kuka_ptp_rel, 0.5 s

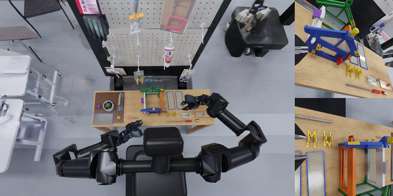R joints -30 -67 51 -109 -19 21 57, 375 -227 199, -1 57 -82, 100 1 -1, 28. L joints 1 67 -59 -137 6 25 15, 272 96 183, 63 -58 -52, -78 -40 -48, 1. Camera 63 48 1354, 32 -1 -95, -3 -100 0

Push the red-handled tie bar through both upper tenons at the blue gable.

R: PTP_REL {A1 7.30, A2 -9.68, A3 1.14, A4 -1.60, A5 -0.30, A6 -7.51, A7 -5.92}
R: GRIP(27.5)
L: GRIP(1.3)
